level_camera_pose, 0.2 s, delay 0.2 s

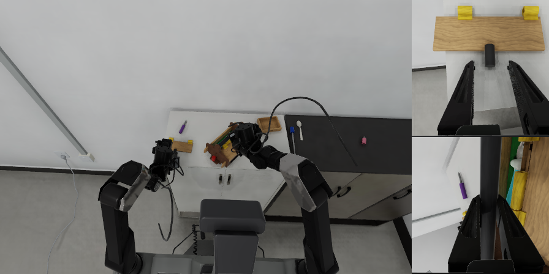R 104 808 550, -33 57 75, 44 80 -42, 17. L -149 882 511, 12 58 81, 99 0 -15, 34. Camera 927, 0 83 56, 100 0 0
R526702388467557575544580458017 L463721378512558581599500485034

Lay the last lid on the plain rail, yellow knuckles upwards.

R526699385444555562552582475000
